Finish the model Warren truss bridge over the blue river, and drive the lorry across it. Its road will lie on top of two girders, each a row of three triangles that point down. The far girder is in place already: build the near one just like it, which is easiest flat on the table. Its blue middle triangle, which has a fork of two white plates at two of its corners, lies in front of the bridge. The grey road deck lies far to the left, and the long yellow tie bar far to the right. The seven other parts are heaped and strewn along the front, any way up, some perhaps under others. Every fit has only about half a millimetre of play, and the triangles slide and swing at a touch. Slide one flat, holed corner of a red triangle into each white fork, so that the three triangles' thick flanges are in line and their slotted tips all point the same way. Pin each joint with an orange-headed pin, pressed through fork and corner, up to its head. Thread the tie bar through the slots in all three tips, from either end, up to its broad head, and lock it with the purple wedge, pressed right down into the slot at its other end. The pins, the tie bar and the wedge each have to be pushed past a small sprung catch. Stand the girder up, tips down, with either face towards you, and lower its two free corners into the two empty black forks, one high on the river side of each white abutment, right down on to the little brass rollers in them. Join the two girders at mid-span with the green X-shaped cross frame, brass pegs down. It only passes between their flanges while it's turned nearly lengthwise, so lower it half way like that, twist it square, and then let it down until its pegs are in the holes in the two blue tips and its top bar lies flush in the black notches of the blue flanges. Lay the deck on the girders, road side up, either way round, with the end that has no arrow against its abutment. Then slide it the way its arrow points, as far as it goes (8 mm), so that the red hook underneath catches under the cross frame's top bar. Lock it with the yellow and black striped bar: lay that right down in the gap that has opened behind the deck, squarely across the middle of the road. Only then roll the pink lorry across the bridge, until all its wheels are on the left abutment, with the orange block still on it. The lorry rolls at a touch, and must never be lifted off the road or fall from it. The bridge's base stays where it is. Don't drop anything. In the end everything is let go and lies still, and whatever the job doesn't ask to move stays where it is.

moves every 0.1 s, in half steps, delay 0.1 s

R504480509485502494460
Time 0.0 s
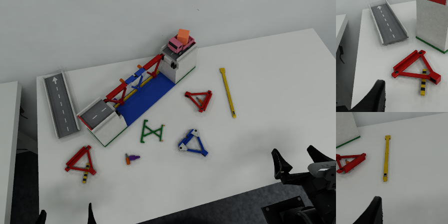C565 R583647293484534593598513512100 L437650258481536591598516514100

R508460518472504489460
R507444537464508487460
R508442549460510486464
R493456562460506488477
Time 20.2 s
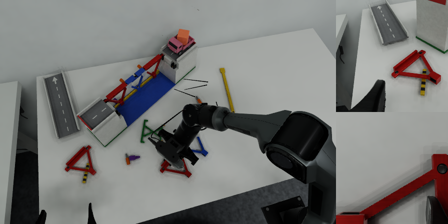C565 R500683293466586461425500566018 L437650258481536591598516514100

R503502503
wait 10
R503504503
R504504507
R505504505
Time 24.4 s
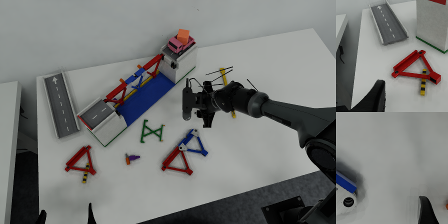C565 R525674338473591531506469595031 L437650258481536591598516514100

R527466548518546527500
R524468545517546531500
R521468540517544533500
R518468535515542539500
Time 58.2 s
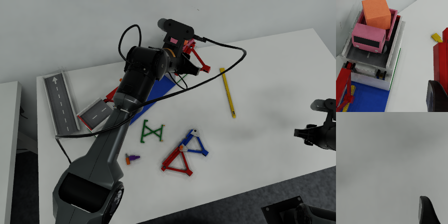C565 R602655307507591542599500483030 L512631354539570560585496448019

L560520490503506503500
L548514491503504503500
L538526487501504504500
L533534483499506506500
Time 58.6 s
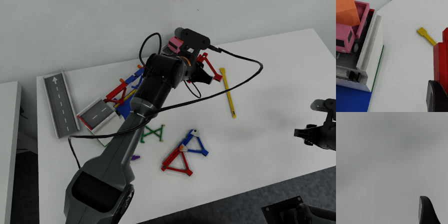C565 R602655307507591542599500483030 L521636351540572556583497444019

L534546478496506507500
L527530484499504506500
L521536482498504508500
L517544480496504509500
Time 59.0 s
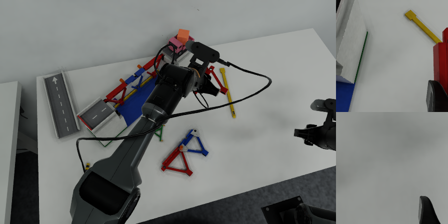C565 R602655307507591542599500483030 L526646345539577550580497441019

L516556475493506511500
L514540485496504507500
L514542483496504507500
L515548479496504509500
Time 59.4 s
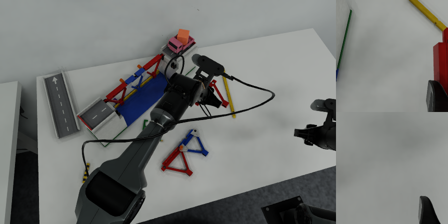C565 R602655307507591542599500483030 L528655340537582544579498438019

L519558474493506511500
L514542483496504507500
L513548489497504505500
L511554490499502506500
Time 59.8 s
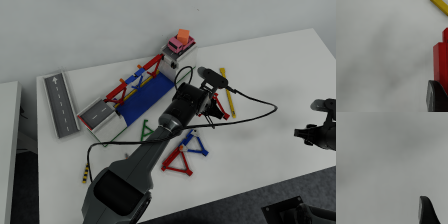C565 R602655307507591542599500483030 L531665335533586538577498436018

L510548494501502504500
L509552498
L507548506
L505534512
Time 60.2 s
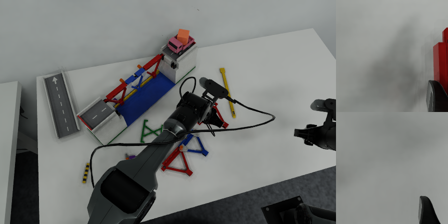C565 R602655307507591542599500483030 L532675332532589534576498435019

L506528510504502499500
L508520508507502498500
L508516508507502498500
L508514508
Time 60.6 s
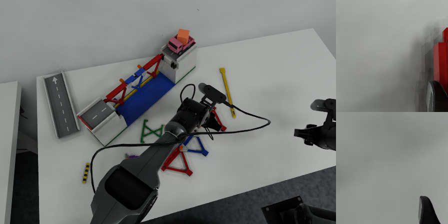C565 R602655307507591542599500483030 L532682332531588534576499435019

L507510506504502499500
L505508505
L505502505
L503508503502500500500
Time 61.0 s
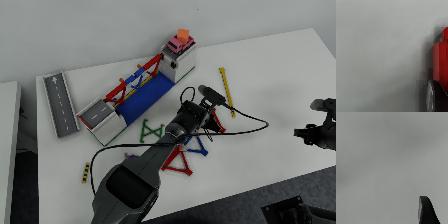C565 R602655307507591542599500483030 L532684332532588535575499434018

L502514500
L500516498498500501500
L500516498
L500516498
L500516498
L500516498
L500516498
L499514498
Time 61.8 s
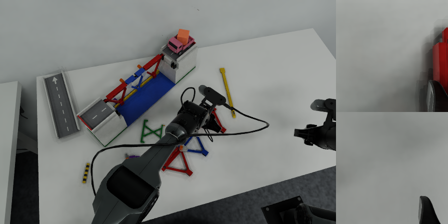C565 R602655307507591542599500483030 L533684332532588535575499434018

L499514498
L497514495
L497512495
L497510495
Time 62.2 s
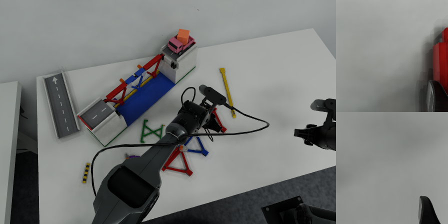C565 R602655307507591542599500483030 L533684333532588535575499434018

L497510495
L497510495
L497510495
L497508497
L497508497
L497508495
L497506497
L497506497
L497506497
L499506498
L499506498
L499504498
L499504498
L499504498
L499504498
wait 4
L495502497500496500500
L489500493502494500500
L486500490500494500500
L484498488
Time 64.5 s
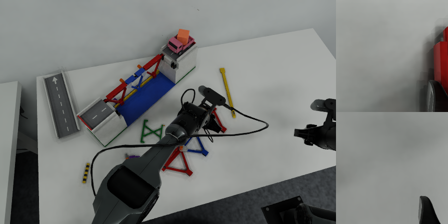C565 R602655307507591542599500483030 L533685333533587538576499435018

L481498485
L479498485497496503500
L482498487497496503500
L483498492497496503500
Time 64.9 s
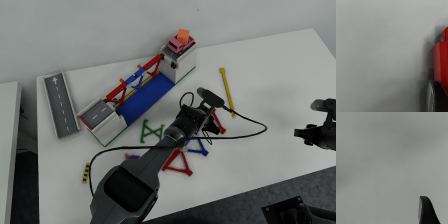C565 R602655307507591542599500483030 L532685331533586538577499436018

L487498493
L487498493
L487498493
L487498493
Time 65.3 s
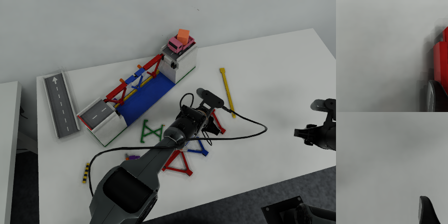C565 R602655307507591542599500483030 L532685331533586539577499437018

L487498495
L487498495
L487498495
L489498495
L489498495
L489498495
L489498495
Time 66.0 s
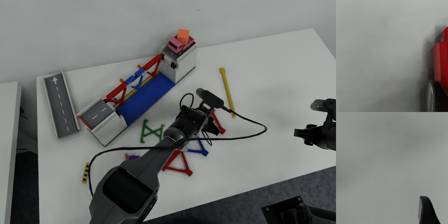C565 R602655307507591542599500483030 L531685331532586539577499437018

L491498496
L493498496
L497500497
hold
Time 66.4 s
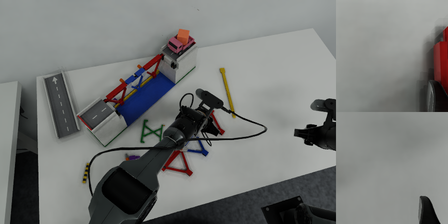C565 R602655307507591542599500483030 L531685330531587538578500437018

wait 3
L496502499
L490502498
L489502493
L489502493
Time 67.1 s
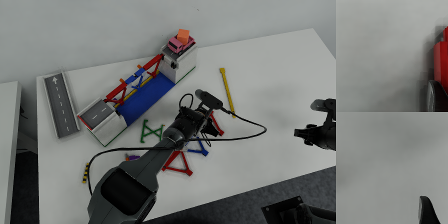C565 R602655307507591542599500483030 L530685329531588537578500437018

L489502495
L489504495
L492502498
L497502503
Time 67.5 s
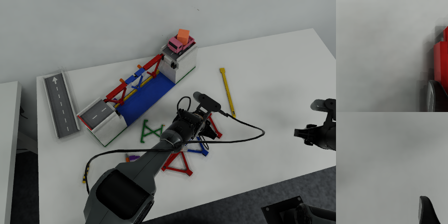C565 R602655307507591542599500483030 L528685327530588537577500437018

L499502506
L499502506
L499502506
L499502506
L499502506
L499502506
L499502506
L499502506
L499502506
L499502506
L499502506
L501500502500500500490
L505498497
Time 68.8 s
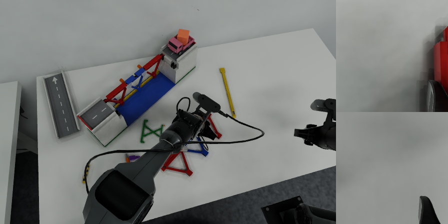C565 R602655307507591542599500483030 L528685327530588537577500437018

L503498497500500500515
L501500496500500502515
L500498502500500500510
L499500504
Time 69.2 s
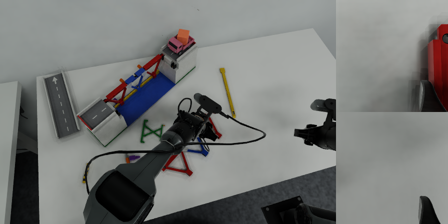C565 R602655307507591542599500483030 L529685326530588536577500436031

L497500503
L497500505
L497500505
L497500505
L497478503
L497454503
L481434502501504504500
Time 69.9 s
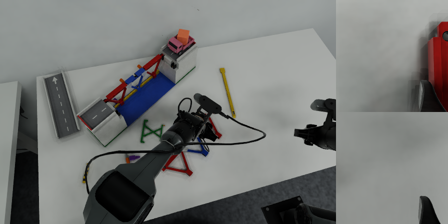C565 R602655307507591542599500483030 L527685324528590534577500436032

L468416506504508507500
L453418507508518510500
L444424509512524511500
L451430517517526508500
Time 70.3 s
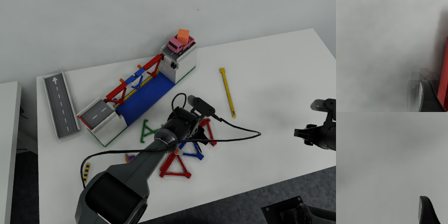C565 R602655307507591542599500483030 L518683319520595524574501433032

L451434515517528506500
L448436512517530508500
L452438511515528506500
L451440506513528505500
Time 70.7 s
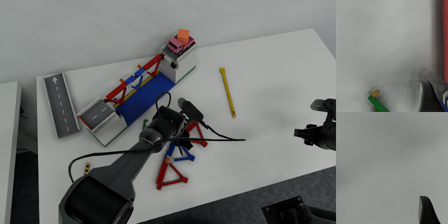C565 R602655307507591542599500483030 L505681315514597517564505423032

L450442504513530505500
L455444505513528505500
L454444501513528505496
L453446499511530505500
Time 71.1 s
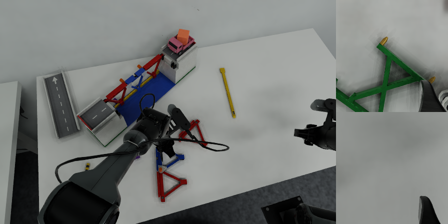C565 R602655307507591542599500483030 L493681308507599509552504415031

L456446502512530503500
L459446500512530501500
L459448498513530499500
L463450501513530499500
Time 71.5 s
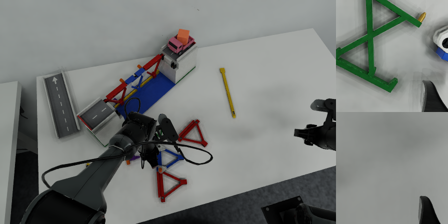C565 R602655307507591542599500483030 L482680300502600500539499408028

L482452516517522496500
L490454522517518496500
L494456523518516494500
L492456523518516494500
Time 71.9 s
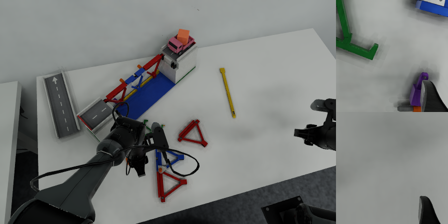C565 R602655307507591542599500483030 L475679294499600494529494404028

L496458526520516495500
L499458531520514495500
L502460535522512493500
L503460538522510493500
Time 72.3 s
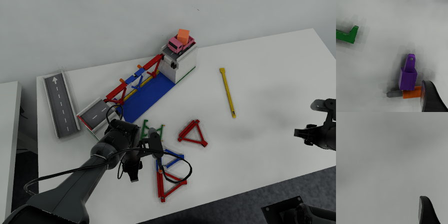C565 R602655307507591542599500483030 L472678290498599490523491403028

L505462538522510493500
L505462538522510493500
L507462539522510493500
L510462542524508494500
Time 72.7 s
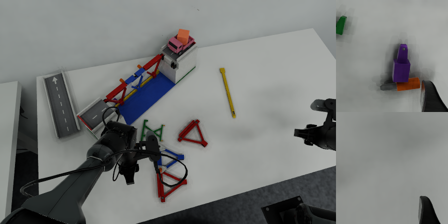C565 R602655307507591542599500483030 L470678288497599488520489403028

L513462547524506494500
L515462549525504492500
L516462551525504492500
L516462551527504492500
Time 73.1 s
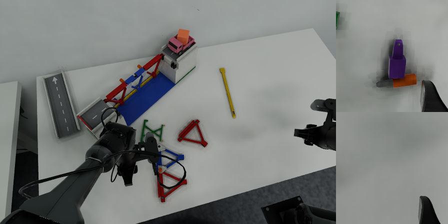C565 R602655307507591542599500483030 L469678287497599487519488402028

L516462551527504492500
L517468547524504494500
L514480536518502494500
L507490520509502496500
